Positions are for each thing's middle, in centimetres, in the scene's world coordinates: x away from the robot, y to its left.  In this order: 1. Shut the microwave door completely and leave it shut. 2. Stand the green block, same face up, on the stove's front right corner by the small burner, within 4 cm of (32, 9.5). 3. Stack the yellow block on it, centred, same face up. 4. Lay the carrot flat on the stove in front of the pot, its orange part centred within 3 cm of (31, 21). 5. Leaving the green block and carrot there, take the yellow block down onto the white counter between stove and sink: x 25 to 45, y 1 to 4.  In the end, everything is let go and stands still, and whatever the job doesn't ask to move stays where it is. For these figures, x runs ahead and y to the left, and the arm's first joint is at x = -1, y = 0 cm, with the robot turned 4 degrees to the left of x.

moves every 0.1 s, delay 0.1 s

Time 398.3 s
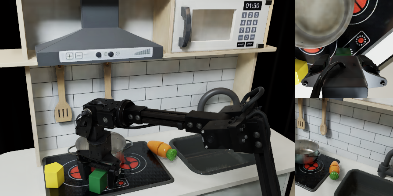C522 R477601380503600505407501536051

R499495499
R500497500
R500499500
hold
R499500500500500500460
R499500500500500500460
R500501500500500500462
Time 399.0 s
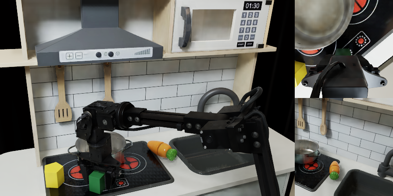C522 R478602380504600505407502536032

R500500500500500500475
R500500500500500500475
R500500500500500500475
R502492499
R505484498
R522485501500490500490
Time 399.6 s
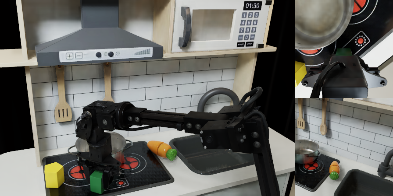C522 R478601380505600504407503536026

R537486504501480501490
R545488512501471502490
R543491520501466503490
R540496527501468502490
R538500532500468502490
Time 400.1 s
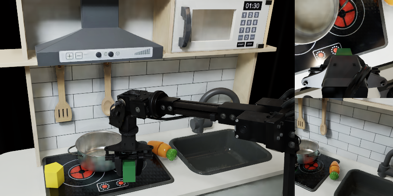C522 R495596385502600505401503486026

R524506530500481502490
R512511526501495502490
R504508512500498500490
R501503500
R500500497
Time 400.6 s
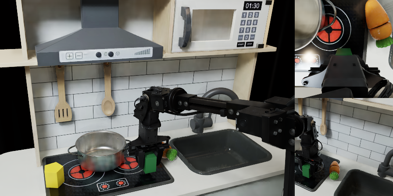C522 R503599395498600505408501462026

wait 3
R500506500499499500490
R501512500
R501514499
R500516498499499499490
R500506500
R499497501500500500490
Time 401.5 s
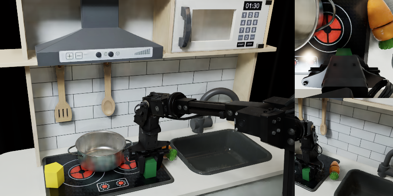C522 R503602395498600505408501461026

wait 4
R500500500500500500527
R500500500500500500527
R500500500500500500522
R500500500500500500505
hold
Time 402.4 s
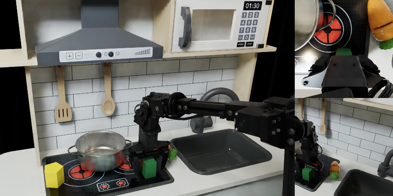C522 R503602395498600506408501461051

hold
R499483499
R498466499501498501500
R483459497504493503500
R469460494506489505500
R449470488509482507500
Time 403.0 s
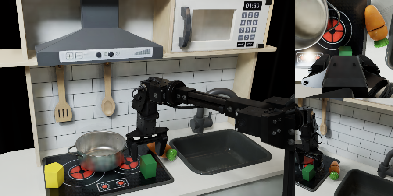C522 R500591395497600507409500459051

R436484483510477508500
R428496481511474508500
R426505481511474507500
R428510481510478506500
R433514482509481505500
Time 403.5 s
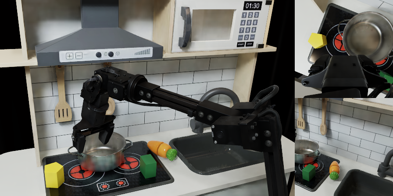C522 R468584388476595519431497428051

R451518486506487503500
R467520490504492501500
R487512496501497499500
R501505500499501498500
R504500501
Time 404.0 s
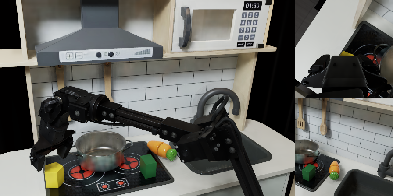C522 R451591383469593520443499418051

R502499501
hold
R501498500
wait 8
R500514502
R501528504500502499500
R502533503
R502530502
R501515499
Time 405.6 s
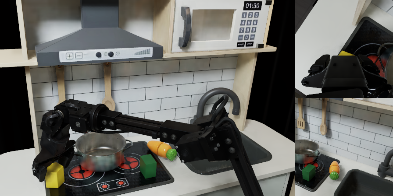C522 R451598383470593521443500418051

R499501497499500500500
R498496498
R499499499
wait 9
R500500500500500500460
R500499500500500500460
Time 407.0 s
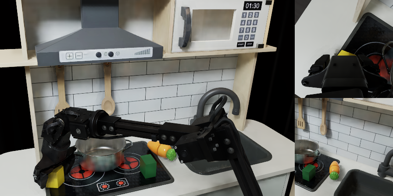C522 R452601383471593521443500418045

R500500500500500500462
R500500499500500500463
R500500500500500500463
R500500500500500500463
R501484500
R502467500
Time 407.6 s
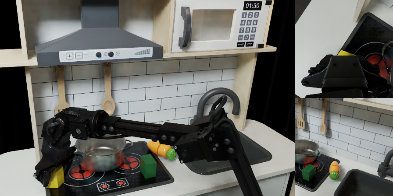C522 R452601383471594521443500418038

R517457504501504501490
R533458507501507501490
R552464513501511502490
R566473518501515502490
R572485519501516501490
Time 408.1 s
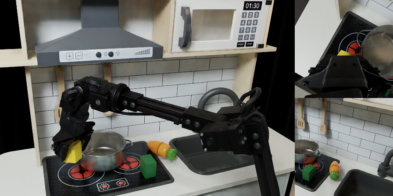C522 R465586385474594522435500424038

R572489519502516502490
R570497518502514502490
R566503517502512502490
R547510512502507502490
R528514507501504502490
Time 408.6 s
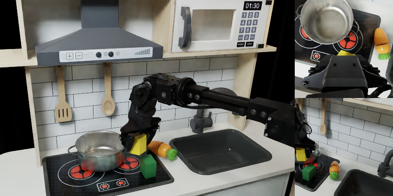C522 R498586394480594529419501441038

R512510502
R503502500500500499490
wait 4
R500504500
R500508500501499501490
R500510500
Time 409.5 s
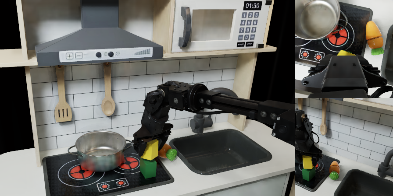C522 R502590395480593529418500443038

R501511499
R500505500
R500501500
hold
hold
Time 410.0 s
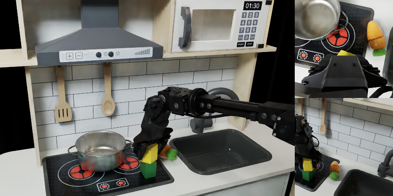C522 R502592395479593531418500443038

R501502500
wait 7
R500501500499501500515
R500500500499501500515
R500499500500500500513
hold
R499498501
hold
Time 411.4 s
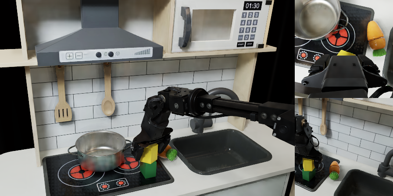C522 R502592395479593531418500443051

R501485500
R501471498
R506458501500498500500
R512449503500495500500
R517462514499495501500
R520478524499496500500
